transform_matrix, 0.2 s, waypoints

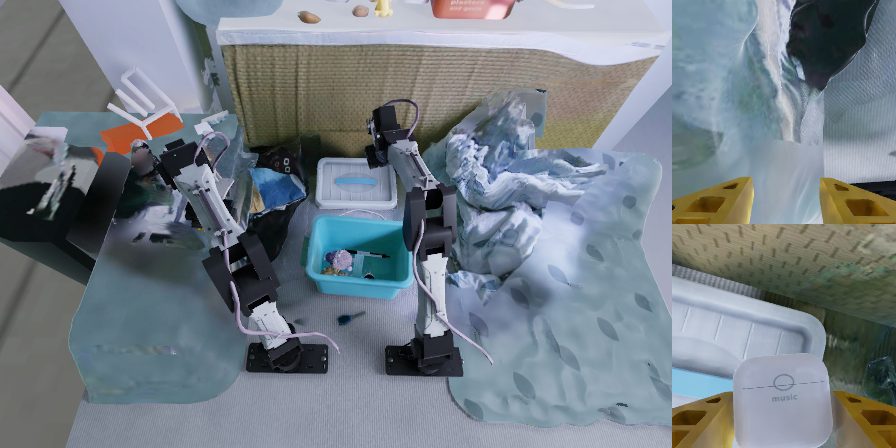R 565 -77 121, 54 -2 -84, 23 -96 17, 45. L 254 332 219, 1 0 -100, -10 -100 0, 32. Camera -188 47 994, 51 1 -86, 2 -100 0
right matrix: 0.807 0.233 0.543 0.565 0.289 -0.957 -0.018 -0.077 0.516 0.172 -0.839 0.121; gripper: 0.045
left matrix: 0.995 -0.097 0.008 0.254 -0.097 -0.995 -0.002 0.332 0.008 0.002 -1.000 0.219; gripper: 0.032

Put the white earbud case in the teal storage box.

right matrix: 0.766 0.457 0.452 0.505 0.488 -0.871 0.053 -0.074 0.418 0.180 -0.891 0.156; gripper: 0.041
left matrix: 0.995 -0.097 0.010 0.254 -0.097 -0.995 -0.002 0.332 0.010 0.001 -1.000 0.219; gripper: 0.033
